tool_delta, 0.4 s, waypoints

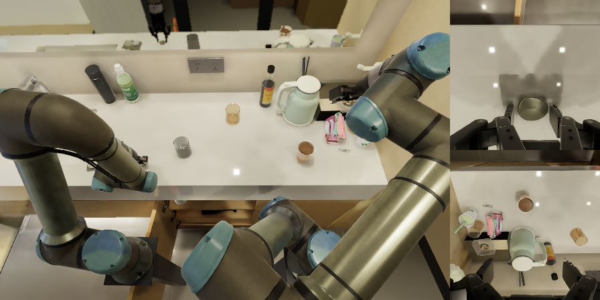R 339 568 486, 0 89 46, -100 -1 3, 87. L -426 1060 549, 0 96 27, -100 0 2, 49. Camera 1078, -2 87 50, 100 2 0

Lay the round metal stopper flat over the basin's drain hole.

R500500500 L502501507500500500501
